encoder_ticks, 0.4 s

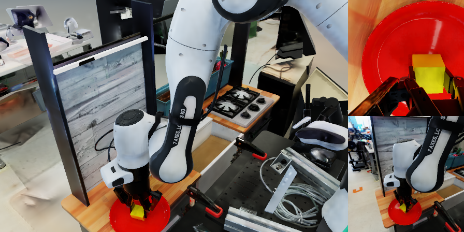R joints 8 54 10 -116 -35 166 -67, 493 204 26, -1 0 -100, -91 -42 0, 41. Camera 44 567 752, 54 -63 -56, -76 -65 0
2138,2660,2158,732,1653,3941,1286,41

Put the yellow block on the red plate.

2146,2666,2149,737,1651,3948,1295,64
